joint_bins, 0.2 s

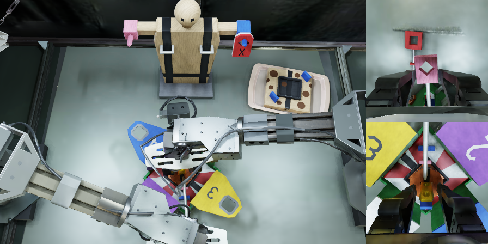R joints -4 32 -15 0 72 81, 21 31 72, 0 1 -100, -12 99 1, 31. L joints -17 27 -6 -1 66 70, -137 12 71, -2 -4 -100, -4 100 -4, 36. Camera -176 27 808, 40 0 -92, 2 -100 0

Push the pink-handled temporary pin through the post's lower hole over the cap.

128 128 128 128 128 128 128 128 128 128 128 128 128 0
